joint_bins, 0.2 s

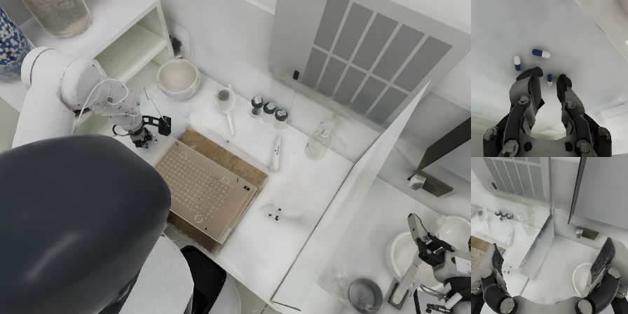R joints -59 -23 119 -102 0 -13 72, 460 -438 474, 88 39 -26, 40 -92 -3, 120. L joints 140 76 -74 -101 -23 -21 0, 345 395 12, 0 0 -100, -74 -67 0, 18. Camera 143 -190 999, 33 24 -91, 59 -81 0

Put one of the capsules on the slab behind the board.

128 128 128 128 128 128 128 255 127 128 128 127 128 128 128 39
